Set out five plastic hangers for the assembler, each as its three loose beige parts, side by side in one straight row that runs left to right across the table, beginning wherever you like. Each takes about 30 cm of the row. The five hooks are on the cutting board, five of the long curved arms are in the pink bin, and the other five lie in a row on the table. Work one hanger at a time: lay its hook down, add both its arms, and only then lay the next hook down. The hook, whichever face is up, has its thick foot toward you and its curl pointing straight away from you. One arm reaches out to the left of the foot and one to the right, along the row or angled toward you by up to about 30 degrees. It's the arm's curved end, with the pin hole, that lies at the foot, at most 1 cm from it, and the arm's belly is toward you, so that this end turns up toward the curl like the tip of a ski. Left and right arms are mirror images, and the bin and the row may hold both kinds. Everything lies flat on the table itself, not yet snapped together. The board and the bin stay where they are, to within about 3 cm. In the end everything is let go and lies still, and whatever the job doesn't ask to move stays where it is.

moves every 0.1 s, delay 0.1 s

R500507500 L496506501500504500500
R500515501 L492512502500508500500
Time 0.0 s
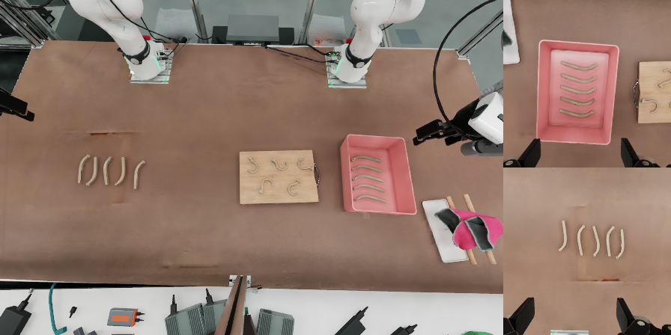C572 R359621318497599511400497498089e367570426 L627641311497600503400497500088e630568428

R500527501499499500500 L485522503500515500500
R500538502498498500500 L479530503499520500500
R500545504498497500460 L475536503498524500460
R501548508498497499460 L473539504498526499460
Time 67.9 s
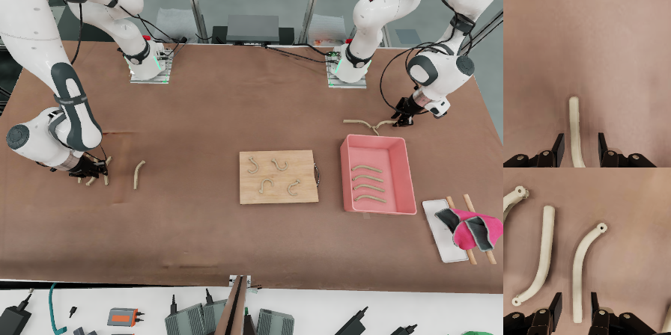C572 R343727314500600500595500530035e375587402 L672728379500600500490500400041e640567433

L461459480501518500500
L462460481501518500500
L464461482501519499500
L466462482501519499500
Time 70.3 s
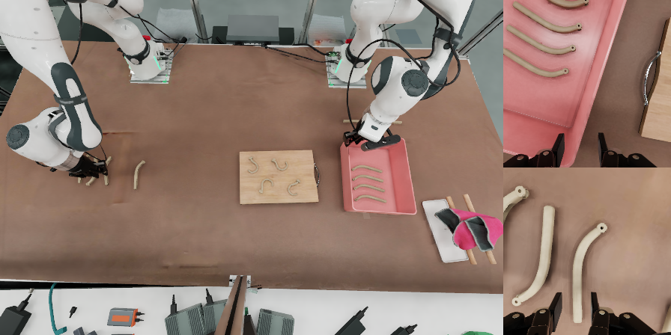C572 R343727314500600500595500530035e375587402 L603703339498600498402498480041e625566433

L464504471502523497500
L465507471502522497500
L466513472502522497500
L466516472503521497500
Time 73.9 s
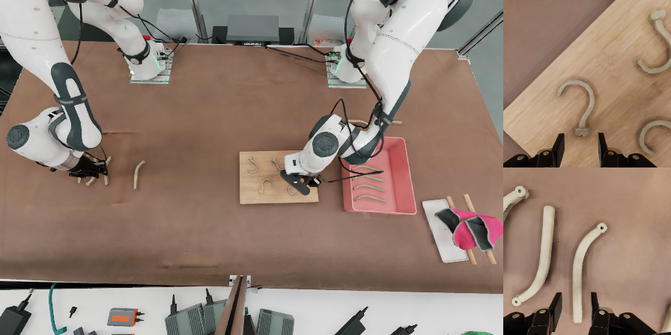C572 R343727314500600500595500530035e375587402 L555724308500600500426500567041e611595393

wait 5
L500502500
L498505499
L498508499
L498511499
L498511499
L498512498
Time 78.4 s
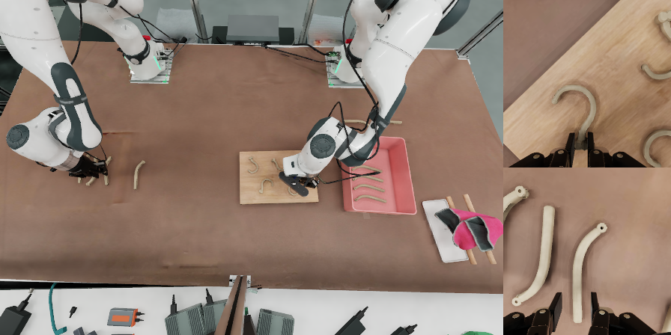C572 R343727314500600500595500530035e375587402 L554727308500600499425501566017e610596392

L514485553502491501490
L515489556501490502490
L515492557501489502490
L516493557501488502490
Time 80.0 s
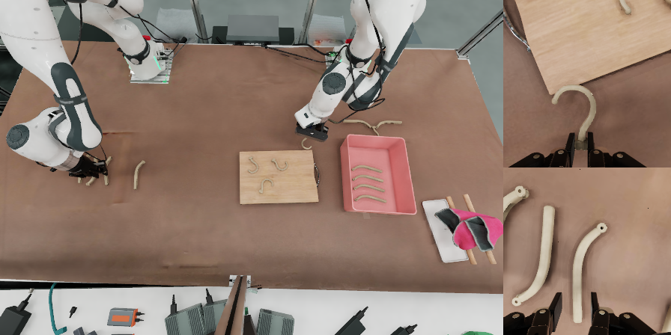C572 R343727314500600500595500530035e375587402 L568725362501600501405501532017e615572421

L508498531498493501490
L506501526498493501490
L505503523499494502490
L503505519499495502490
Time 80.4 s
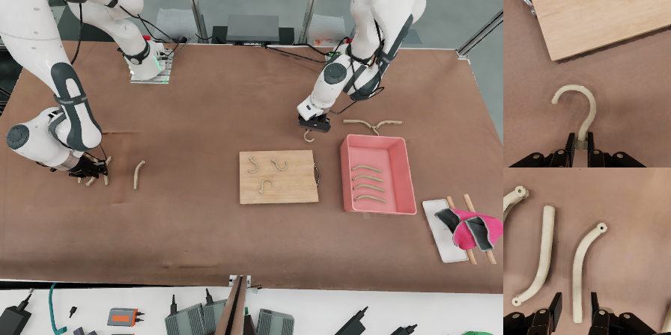C572 R343727314500600500595500530035e375587402 L571726371501600501404501526017e616570426

L502505515499496502490
L501504512499496501490
L500503509499497501490
L499504507
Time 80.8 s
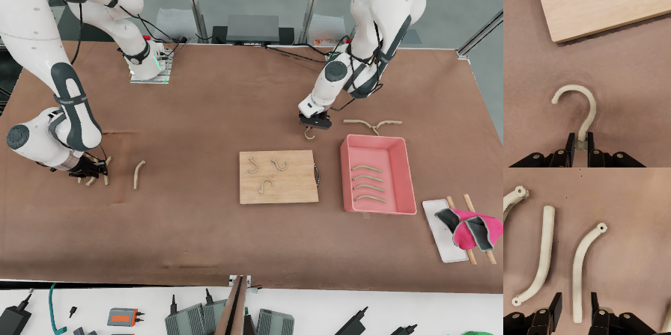C572 R343727314500600500595500530035e375587402 L572728375501600501403501523017e615570426

L499506505
L500507504
L500508503
L500508502
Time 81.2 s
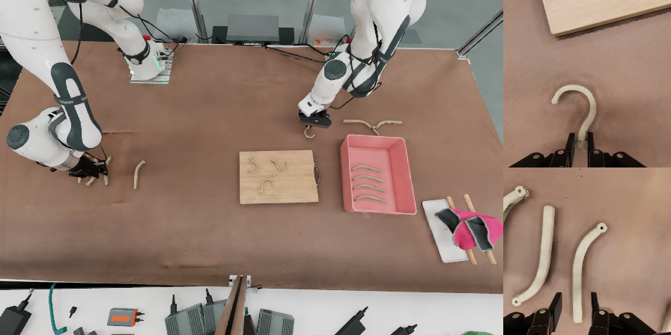C572 R343727314500600500595500530035e375587402 L572729376501600500402501522017e615570426

L499508501
L498507500
L498506500
L498505500
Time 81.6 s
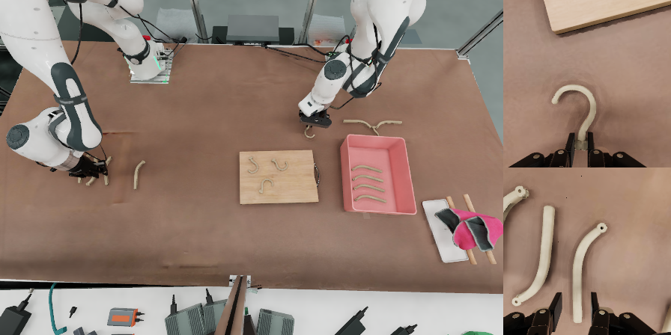C572 R343727314500600500595500530035e375587402 L572730377501600500402501522017e615570426

L498504500
L498504500
L499503500
L499502500
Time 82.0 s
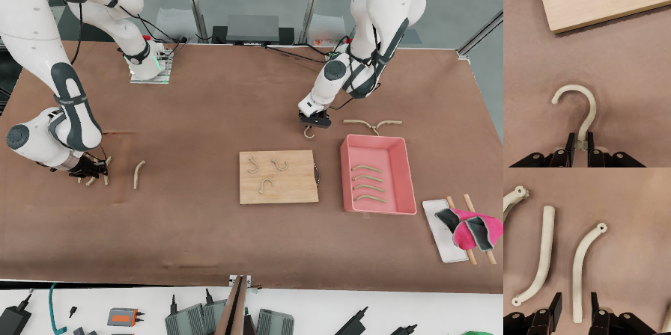C572 R343727314500600500595500530035e375587402 L572731377500600500402500522017e615570425

hold
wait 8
R499504502
R498507504500499500500
R498510504
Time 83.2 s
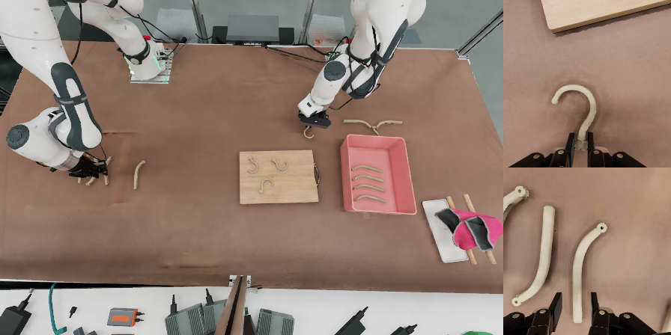C572 R343727315500600500595500530035e375587402 L572731377500600500402500521017e614571424

R497512503
R497511500
R497512498
R497514497
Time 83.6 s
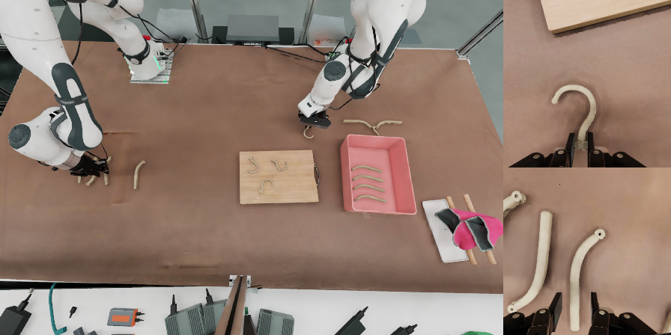C572 R344728316500600501595499531035e375587402 L572731377500600500402500521017e614571424

R497515496
R497517496
R496517495
R495516495
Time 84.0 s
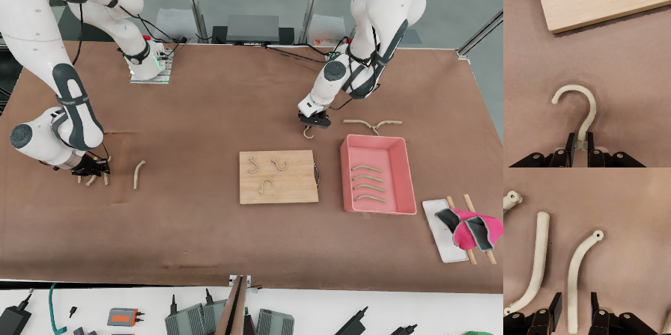C572 R344729317501600501595499531035e375587402 L572731377500600500402500521017e614571424

R495515494
R495513494
R495512494
R495511494
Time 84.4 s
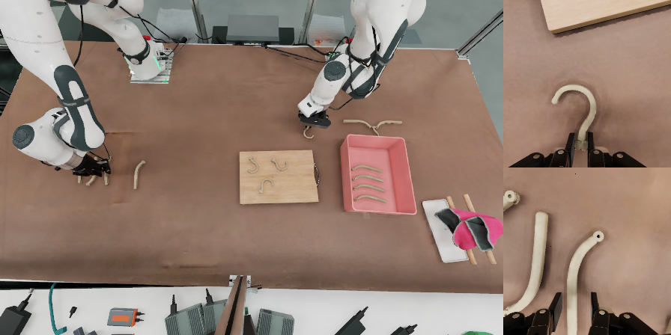C572 R344730317500600501595499531035e375588401 L572731377500600500402500521017e614571424

R495511494
R496510494
R497508495
R498504495
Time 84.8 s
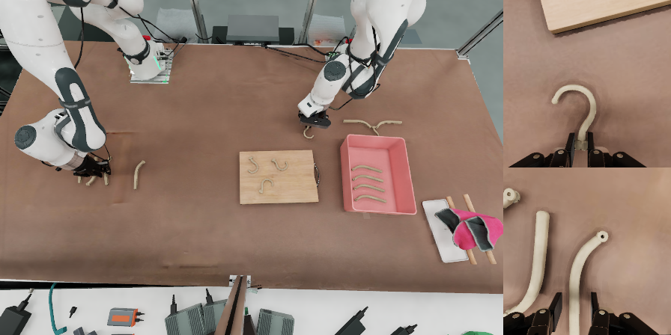C572 R343733317500600500595500531035e375589400 L572731377500600500402500521017e614571424

R500500495
R500498495
R501498497
hold
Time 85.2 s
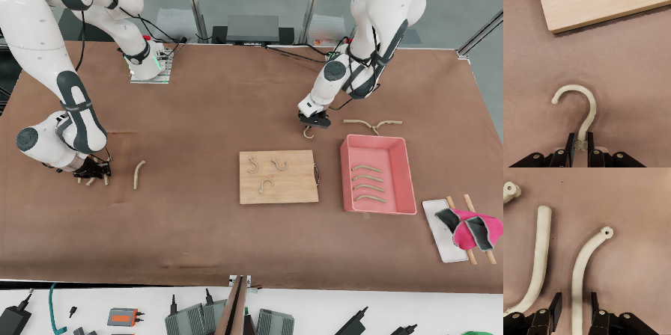C572 R343733315499600499595501531035e375590399 L572731377500600500402500522017e614571424

hold
R501500503
R501500503
R501500503
R501500503
R500500502
hold
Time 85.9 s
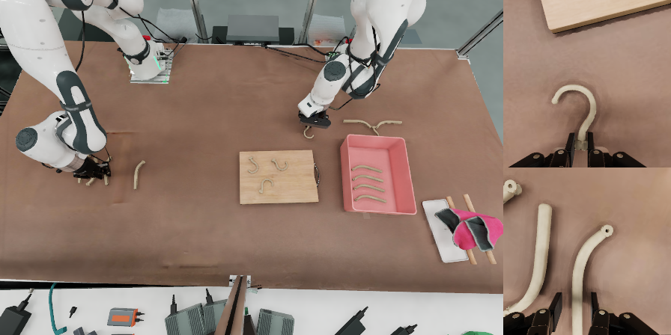C572 R343733315500600499595501531035e375590399 L572731377500600500402500522017e614571424

hold
hold
hold
R500499500500500500465 L500500500500499500530
R500499500500500500465 L500500500500499500530
